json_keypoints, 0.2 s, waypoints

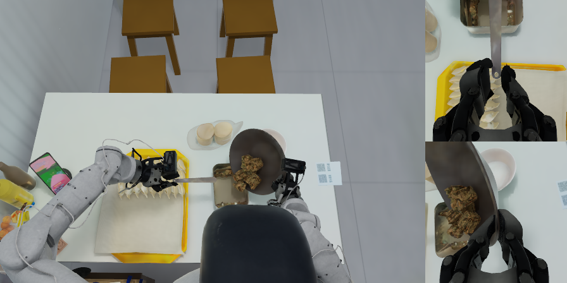R 442 -184 189, 79 2 -61, -10 -98 -17, 2. L 428 179 186, 4 -72 -70, -100 -6 0, 12. Camera 53 45 1342, 41 0 -91, 1 -100 0
{"right": {"points": [347.1, -187.3, 262.8, 442.8, -173.5, 190.9, 440.6, -195.2, 187.1]}, "left": {"points": [422.4, 265.2, 269.2, 411.7, 178.2, 185.6, 443.5, 180.2, 185.6]}}

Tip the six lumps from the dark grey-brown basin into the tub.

{"right": {"points": [341.7, -181.4, 262.7, 438.8, -170.2, 192.2, 436.8, -189.8, 189.2]}, "left": {"points": [422.1, 265.1, 268.7, 417.6, 178.3, 185.4, 437.6, 179.6, 185.4]}}
